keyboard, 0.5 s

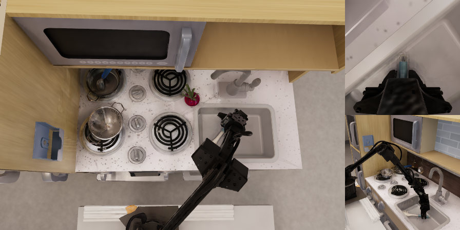R 252 902 175, 11 99 13, 78 0 -62, 22. Camera 917, 7 97 22, 100 -7 0

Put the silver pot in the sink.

> a61 r66 s4 i2 q1 l3
